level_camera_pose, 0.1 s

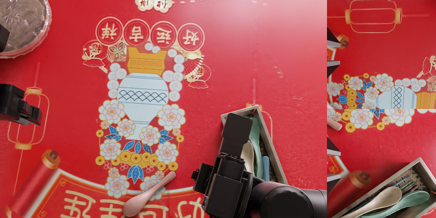R 103 773 72, 2 99 15, 95 3 -30, 30. L -272 689 188, 25 97 -2, 96 -25 -7, 21. Camera 851, 0 96 29, 100 0 0
R526693268502599515595503470030 L432672297525597498596475493021

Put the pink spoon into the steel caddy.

R511694266502600508584503445030 L432672297525597498596475493022
